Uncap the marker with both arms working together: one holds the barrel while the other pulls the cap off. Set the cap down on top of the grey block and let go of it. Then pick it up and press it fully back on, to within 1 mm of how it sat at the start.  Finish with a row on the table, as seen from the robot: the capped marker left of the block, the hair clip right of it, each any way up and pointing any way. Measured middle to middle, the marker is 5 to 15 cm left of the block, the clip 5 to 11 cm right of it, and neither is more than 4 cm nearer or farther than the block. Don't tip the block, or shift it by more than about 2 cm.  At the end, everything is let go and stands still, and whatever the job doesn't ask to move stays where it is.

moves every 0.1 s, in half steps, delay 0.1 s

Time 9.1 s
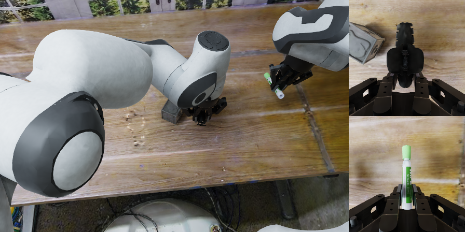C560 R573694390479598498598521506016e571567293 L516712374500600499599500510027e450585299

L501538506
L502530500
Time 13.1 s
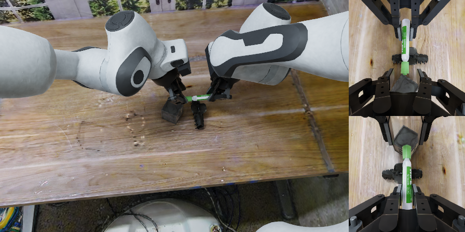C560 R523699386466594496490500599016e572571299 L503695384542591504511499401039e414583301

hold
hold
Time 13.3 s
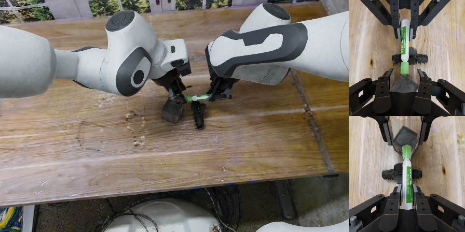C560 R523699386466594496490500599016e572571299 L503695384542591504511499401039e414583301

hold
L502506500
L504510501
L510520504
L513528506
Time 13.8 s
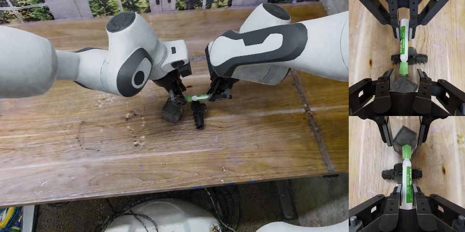C560 R523699386466594496489500599016e572571299 L503696384541591504511499401039e414584301

L511526508502500498495
L509520508502500500495
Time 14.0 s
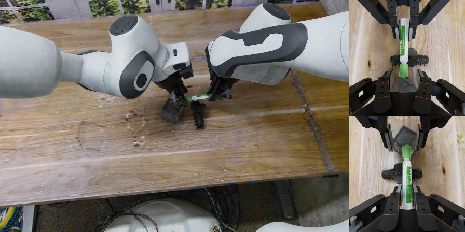C560 R523699386466594496489500599016e572571299 L505699384542591504511499401039e415585303

L501508504500500500462
L502502502500500500466
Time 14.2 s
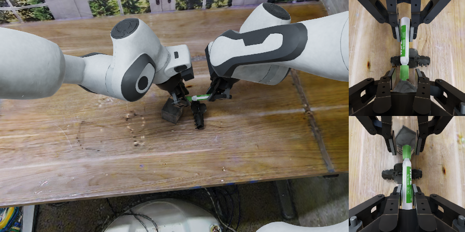C560 R523699386466594496489500599016e572571299 L505700384542591504510500401033e416586304

L502500502500500500469
L500500502500500500477
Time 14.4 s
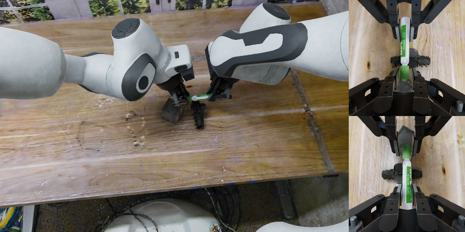C560 R523700386466594496489501599016e572571299 L506700384542591504510500401019e416586304

L500502500500500500485
L500502500500500500485
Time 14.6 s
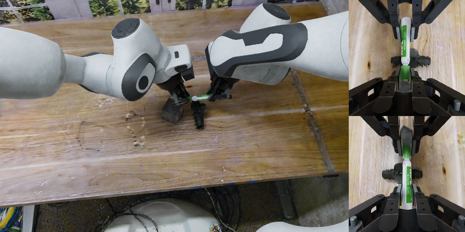C560 R523700386466594496489501599016e572571299 L506700384542591504510500401015e416586304

L500502500500500500485
hold
L496502499
L492500499
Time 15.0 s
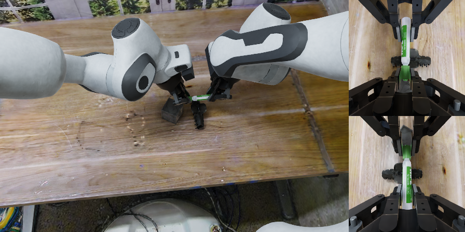C560 R523700386466594496489501599016e572571299 L506700385542591504511500401015e416586304

L480500497
L468502495
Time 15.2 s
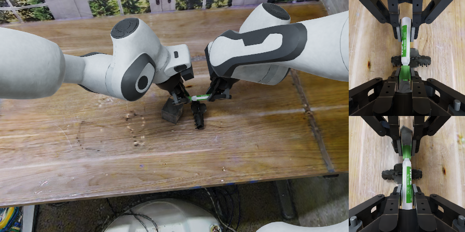C560 R523700386466594496489501599016e572571299 L505700385542591504511500401015e415586304

L458504495
R504500501 L454504495
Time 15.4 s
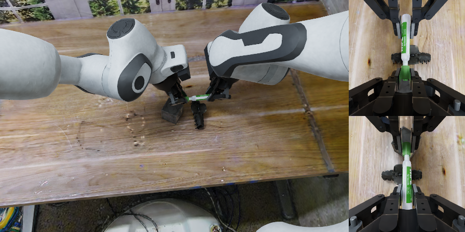C560 R523699386466594496490500599016e572571299 L502701384542591504511500401015e413586303

L480498497
R497500495 L488504496
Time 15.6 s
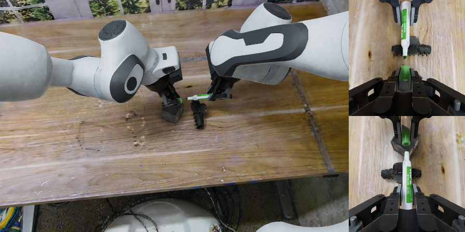C560 R523699387466594496490500599016e573571299 L497702384542591504511499401015e411586302

L490512496
L484518499
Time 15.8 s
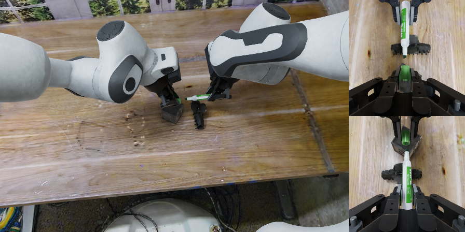C560 R523700386466594496489500599016e572571299 L496702383542591504510499401015e411586302

L489510502
L496508501
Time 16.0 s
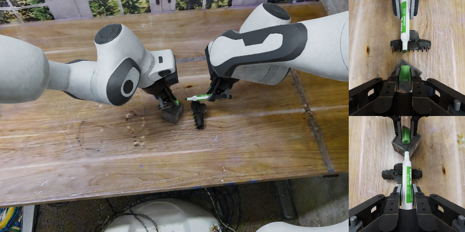C560 R523699386466594496489500599016e572571299 L495704383542591504511499401015e410586302

L498508502
L496514501
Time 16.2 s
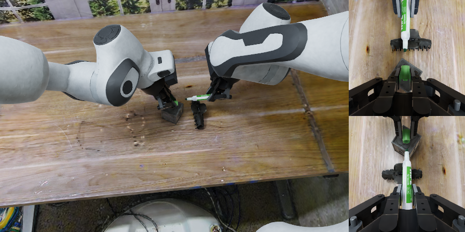C560 R523699386466594496489500599016e572571299 L495705383542591504511499401015e410587303

L496514501
L498512502
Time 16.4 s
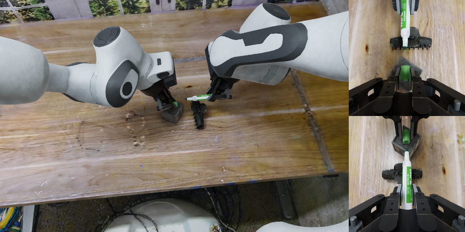C560 R523699386466594496489500599016e572571299 L494706383542591504511499401015e410587303

L500508502
L500504502502500500530
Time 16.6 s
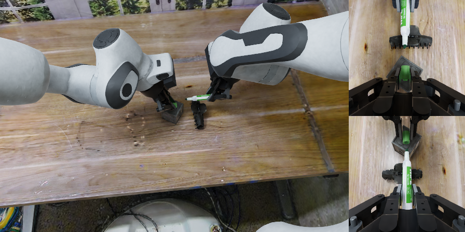C560 R523699386466594496489500599016e572571299 L494707383542591504511499401015e410588303

L500502502500500500530
L498502502500500500530
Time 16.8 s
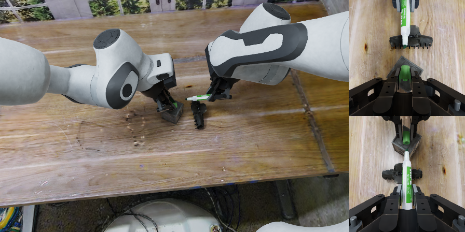C560 R523699386466594496489500599016e572571299 L494707383542591504511499401019e410588303

L500500502500500500521
L499500504502500500513
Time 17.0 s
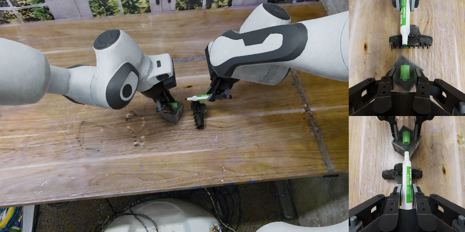C560 R523699386466594496489501599016e572571299 L494707383542591504511499401040e410588304

L500500502500500500505
hold
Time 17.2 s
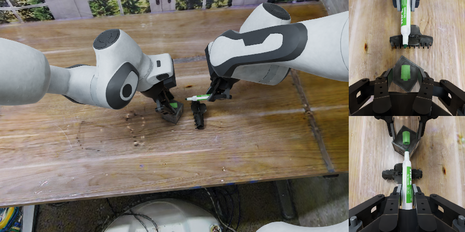C560 R523699386466594496489501599016e572571299 L494707383542591504511500401045e410588304

hold
hold
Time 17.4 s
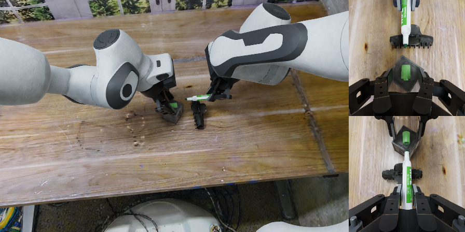C560 R523699386466594496489501599016e572571299 L494708383542591504511499401045e410588304

hold
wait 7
L500500498500500500460
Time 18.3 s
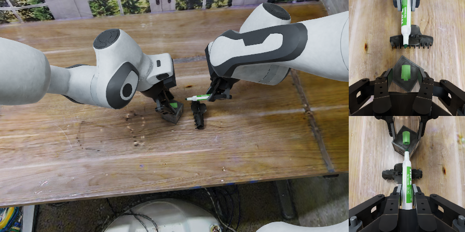C560 R523699386466594496489500599016e572571299 L494707383542591504511499401045e410588304

L503502496500500500460
L503502496500500500460
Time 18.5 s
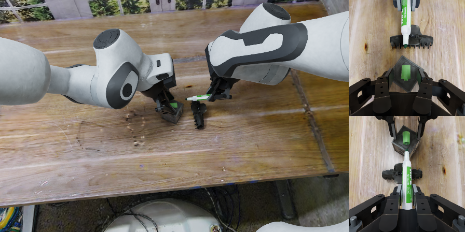C560 R523699386466594496489500599016e572571299 L494708383542591504510499401033e410588304

L502500498500500500467
L500500500500498500476
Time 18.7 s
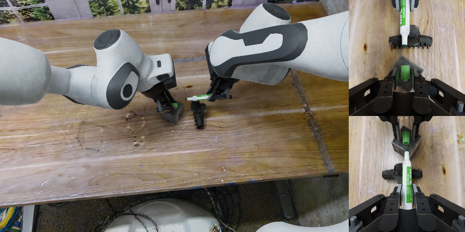C560 R523699386466594496489500599016e572571299 L494708383542591504510499401020e410588304

L500500500500498500484
L500500500502500500485
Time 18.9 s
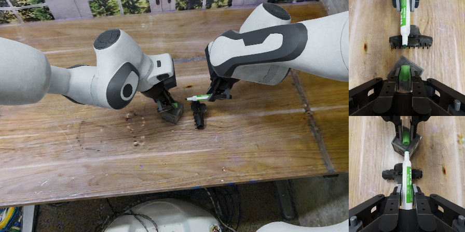C560 R523699386466594496489500599016e572571299 L494707383542591504511499401015e410588304

L500500500502500500485
L500500500500500500485
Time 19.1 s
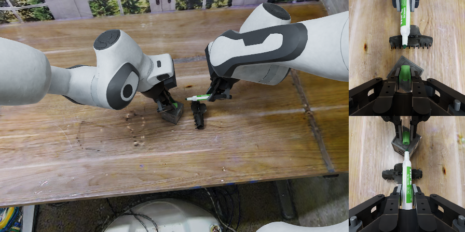C560 R523699386466594496489500599016e572571299 L494707383542591504511500401015e410588304

hold
hold
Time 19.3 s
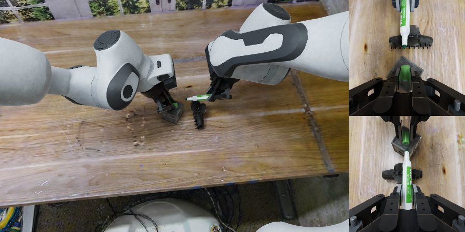C560 R523699386466594496489500599016e572571299 L494707383542591504511500401015e410588303

L504492501
L510484502
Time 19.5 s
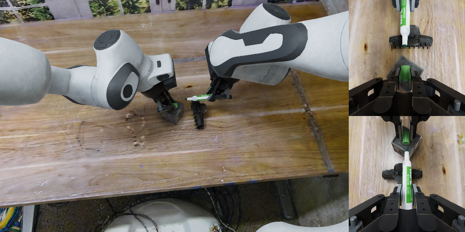C560 R523699386466594496489500599016e572571299 L494707383542591504511500401015e410588303

L518470503
L520462503
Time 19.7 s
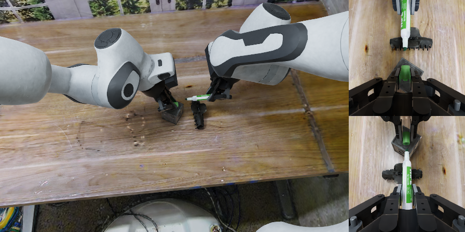C560 R523699386466594496489500599016e572571299 L496705383542591504511500401015e411586303

L516470503
L512484500
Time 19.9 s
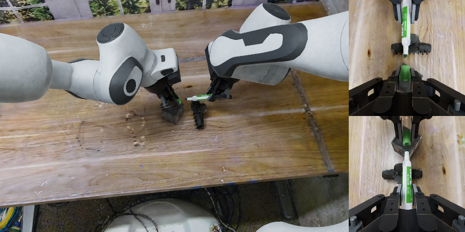C560 R523699386466594496489500599016e572571299 L497702384542591504511500401015e412585302

L506496499
hold
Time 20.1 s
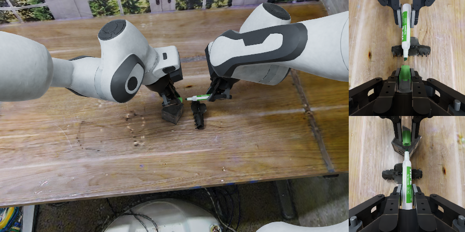C560 R523699386466594496489500599016e572571299 L498701384542591504511500401015e412585302

hold
hold
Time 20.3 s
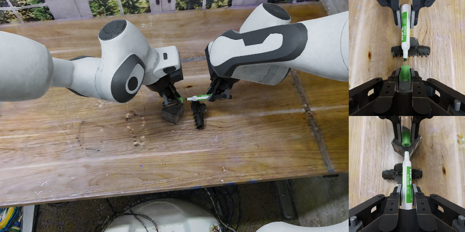C560 R523699386466594496489500599016e572571299 L498701384542591504511500401015e412585302

L504498501
L506498501
L514498502
L522498503
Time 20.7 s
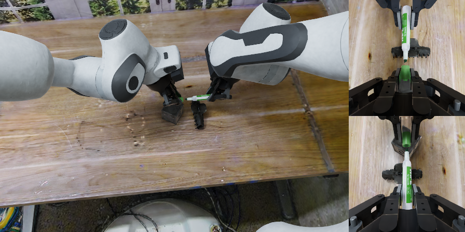C560 R523699386466594496489500599016e572571299 L499700384542591504511500401015e413585302

L526500504
L522502503
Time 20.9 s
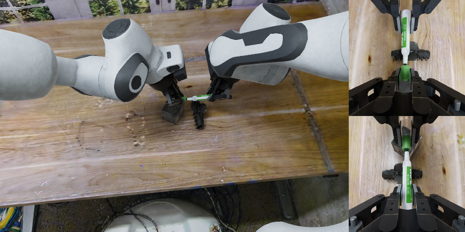C560 R523699386466594496489500599016e572571299 L502700384542591504511499401015e414585302

L516502503
L514500504
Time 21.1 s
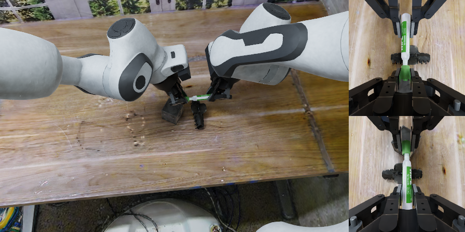C560 R523699386466594496489501599016e572571299 L504700384542591504511499401015e415586303

L516500503
L512500502
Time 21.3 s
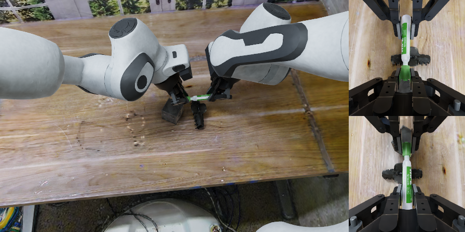C560 R523699386466594496490500599016e572571299 L504700384542591504511499401015e416586303

L512500502
R496500501 L510498502
